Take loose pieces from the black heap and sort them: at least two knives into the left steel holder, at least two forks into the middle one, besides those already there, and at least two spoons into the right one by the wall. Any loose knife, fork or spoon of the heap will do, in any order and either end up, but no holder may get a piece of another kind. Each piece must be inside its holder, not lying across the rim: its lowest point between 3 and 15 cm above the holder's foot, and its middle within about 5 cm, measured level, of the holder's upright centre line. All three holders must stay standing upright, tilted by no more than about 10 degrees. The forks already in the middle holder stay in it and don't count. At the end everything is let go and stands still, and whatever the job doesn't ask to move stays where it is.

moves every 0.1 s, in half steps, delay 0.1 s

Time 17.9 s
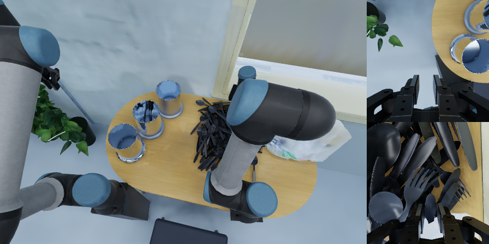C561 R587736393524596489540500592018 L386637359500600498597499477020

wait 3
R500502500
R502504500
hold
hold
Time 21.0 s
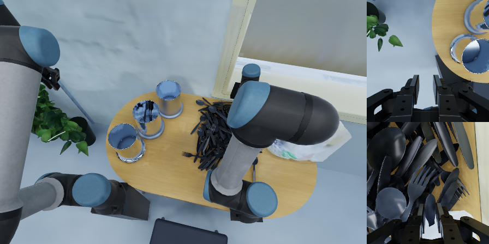C561 R585732393517598491540501592014 L386637359500600498597499477020

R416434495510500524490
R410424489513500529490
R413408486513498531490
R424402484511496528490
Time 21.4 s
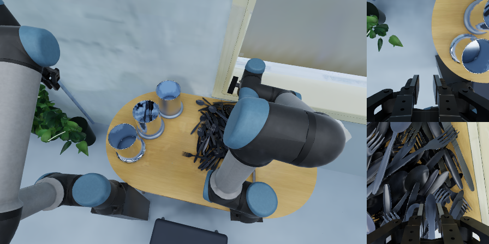C561 R571720392500600498540501592014 L386637359500600498597499477020

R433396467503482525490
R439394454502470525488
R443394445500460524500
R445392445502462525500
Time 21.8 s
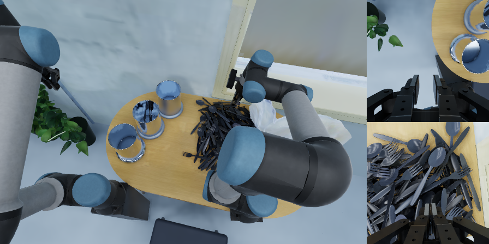C561 R559701386484599500528505596001 L386637359500600498597499477020

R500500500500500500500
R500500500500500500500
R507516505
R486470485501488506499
